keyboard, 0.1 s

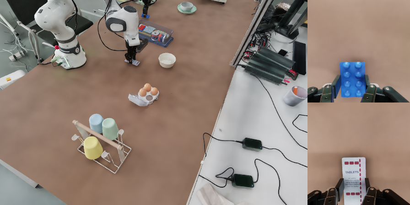R -114 822 954, -1 100 -1, -44 -1 -90, 43. L -40 814 1554, -9 99 5, 18 -4 98, 46. Camera 848, 3 81 59, 100 -4 0

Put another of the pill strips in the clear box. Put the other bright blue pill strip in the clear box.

R> r8 w1 x40 L> a1 r11 s6 q4 x40
